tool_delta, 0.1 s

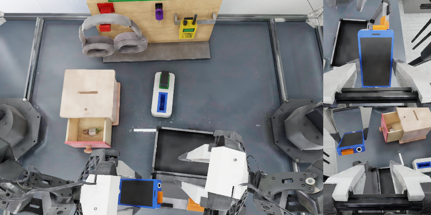R 42 474 25, -75 64 18, 21 -3 98, 35. L -50 516 -16, 74 67 -3, -3 0 -100, 52. Camera 792, 1 96 30, 100 -1 0

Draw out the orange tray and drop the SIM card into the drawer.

R508466488512500494501 L500500500500500500484
